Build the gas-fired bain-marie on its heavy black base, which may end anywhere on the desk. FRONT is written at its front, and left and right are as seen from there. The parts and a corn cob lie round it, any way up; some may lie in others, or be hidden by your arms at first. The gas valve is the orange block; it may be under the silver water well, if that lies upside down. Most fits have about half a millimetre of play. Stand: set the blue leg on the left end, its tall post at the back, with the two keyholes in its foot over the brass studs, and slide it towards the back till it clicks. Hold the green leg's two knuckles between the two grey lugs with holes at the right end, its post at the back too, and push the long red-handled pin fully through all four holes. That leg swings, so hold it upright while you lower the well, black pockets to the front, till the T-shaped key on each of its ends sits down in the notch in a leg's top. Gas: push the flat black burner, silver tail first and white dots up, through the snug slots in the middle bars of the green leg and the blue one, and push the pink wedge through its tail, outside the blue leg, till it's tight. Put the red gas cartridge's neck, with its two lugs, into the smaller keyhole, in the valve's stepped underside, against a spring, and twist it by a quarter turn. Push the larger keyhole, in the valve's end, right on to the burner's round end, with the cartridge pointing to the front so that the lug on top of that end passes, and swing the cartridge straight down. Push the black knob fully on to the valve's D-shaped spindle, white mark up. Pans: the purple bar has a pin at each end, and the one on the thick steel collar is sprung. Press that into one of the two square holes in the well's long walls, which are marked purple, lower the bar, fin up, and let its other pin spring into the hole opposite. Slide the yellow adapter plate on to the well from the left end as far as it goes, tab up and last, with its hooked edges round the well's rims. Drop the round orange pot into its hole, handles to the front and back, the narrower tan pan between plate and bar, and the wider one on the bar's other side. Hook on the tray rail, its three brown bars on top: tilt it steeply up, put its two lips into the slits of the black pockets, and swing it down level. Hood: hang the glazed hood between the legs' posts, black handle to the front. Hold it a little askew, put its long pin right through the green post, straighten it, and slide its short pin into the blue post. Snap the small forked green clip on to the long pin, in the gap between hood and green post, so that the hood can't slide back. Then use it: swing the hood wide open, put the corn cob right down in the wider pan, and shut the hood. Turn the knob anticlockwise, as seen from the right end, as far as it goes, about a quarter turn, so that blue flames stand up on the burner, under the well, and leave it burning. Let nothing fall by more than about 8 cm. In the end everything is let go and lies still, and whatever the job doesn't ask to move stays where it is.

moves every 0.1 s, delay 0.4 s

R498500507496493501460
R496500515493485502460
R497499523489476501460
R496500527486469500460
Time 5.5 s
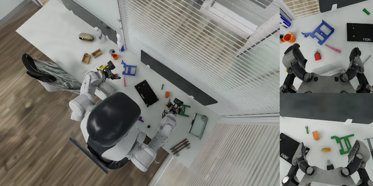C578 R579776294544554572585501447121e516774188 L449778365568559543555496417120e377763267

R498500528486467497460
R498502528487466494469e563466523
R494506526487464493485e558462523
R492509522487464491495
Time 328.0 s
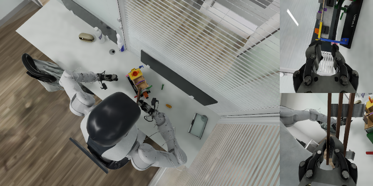C578 R489768301414491549527575560008e562742199 L446796354599496489502598481024e366728330

R488503532485494490493
R494505523489498491493
R497513519488498490493
R496517521487497488493
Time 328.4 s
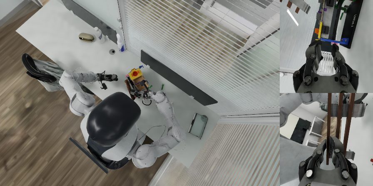C578 R475766319403520515524586545008e560735233 L446796354599496489502598481024e366728330

R496516519489498489493
R497513515492498490493
R499509506495498494493
R500503501
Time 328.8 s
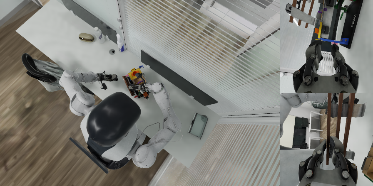C578 R473771329407535507536588530008e552731248 L446796354599496489502598481024e366728330

R502502498
R501501498
R501501498
R501501498
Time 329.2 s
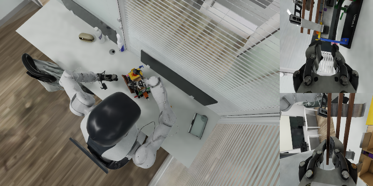C578 R472774333410544504543587524008e545728255 L446796354599496489502598481024e366728330

R501501498
R500501497
R500501497
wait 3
R502502500
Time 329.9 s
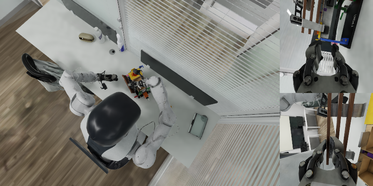C578 R472774333410544503543587524008e545728256 L446796354599496489502598481024e366728330

R504504501
R504505502
R503505501500500501493
R503505501
R503506501500499501493
R502504501
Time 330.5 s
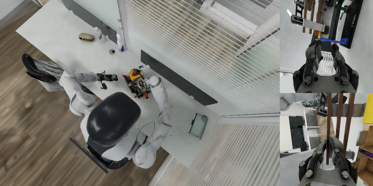C578 R473775333410544503544587524008e545728256 L446796354599496489502598481024e366728330

hold
hold
hold
hold
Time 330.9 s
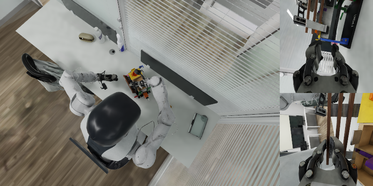C578 R475777333410543502543587524008e543729256 L446796354599496489502598481024e366728330

hold
hold
R499499501
R498499501
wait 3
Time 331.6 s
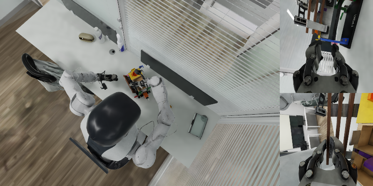C578 R474777333410543502542587524008e543729257 L446796354599496489502598481024e366728330

hold
R503499502
R505498504
R505498503
R505498503
R506498503
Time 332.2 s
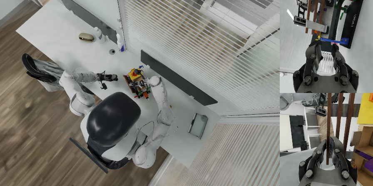C578 R474777334410543502542587524008e542729257 L446796354599496489502598481024e366728330

R504498503
R502498501
Re502494501
Re502494501
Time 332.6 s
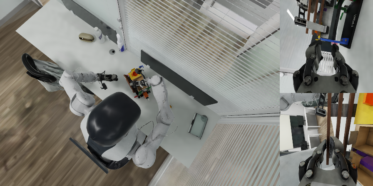C578 R476776335410543502542588524008e542729258 L446796354599496489502598481024e366728330

R502500501
R501500502
R501500502
R501500502
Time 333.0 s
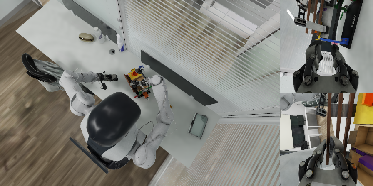C578 R476776335410543501542588524008e542727258 L446796354599496489502598481024e366728330

R501499502
R501499502
R501500502
hold
R501500502
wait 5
R499501500504501495493
R496503499506501490493
R497501497504500493493
R497501497504500494493
R497503497505500491493
R496501497504499492493
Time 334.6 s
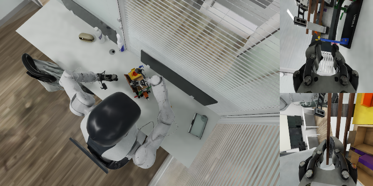C578 R476777335413549504548583527008e544726257 L446796354599496489502598481024e366728330

R496501498504500493493
R496503498504500492493
R496503497504500492493
R496503497504500492493
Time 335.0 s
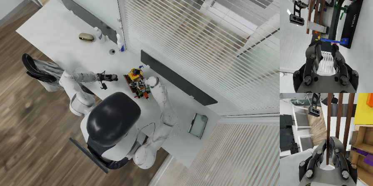C578 R474778334418557507556576532008e548722256 L446796354599496489502598481024e366728330

R496504497505500491493
R497504497505499492493
R497503497504499492493
R497504498504500491493
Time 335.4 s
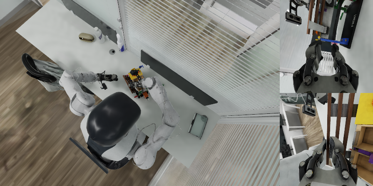C578 R473779333425566511565567536008e549718255 L446796354599496489502598481024e366728330

R496504497505500492493
R496504497505499492493
R496505497505499492493
R496504498504500492493e499499501
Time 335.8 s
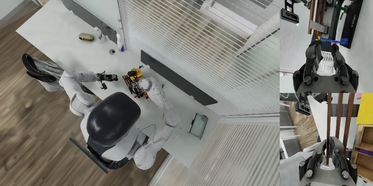C578 R472781333434573515572556540008e550715255 L446796354599496489502598481024e366728330

R496505498504500492493
R496505497504500492493
R496505497504499492493
R496505497504499492493
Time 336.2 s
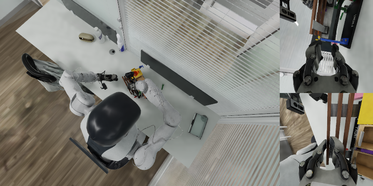C578 R471783332443580521578545544008e550712256 L446796354599496489502598481024e366728330

R496506498505500491493
R496506497504499492493
R496506497504499492493
R497506498505500492493
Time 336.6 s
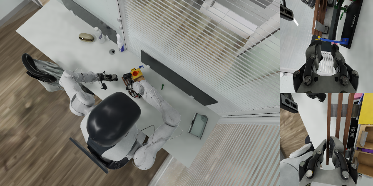C578 R470785332452584526583533546008e549711257 L446796354599496489502598481024e366728330

R497506498504499492493
R497506498504499492493
R498506498505499491493e493500505
R498506498504499493493
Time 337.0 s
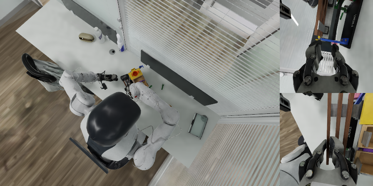C578 R469787331463587531586520547008e547709259 L446796354599496489502598481024e366728330

R498507498503500493493
R499508498504500491493
R499507498504499492493
R499503499502500496493
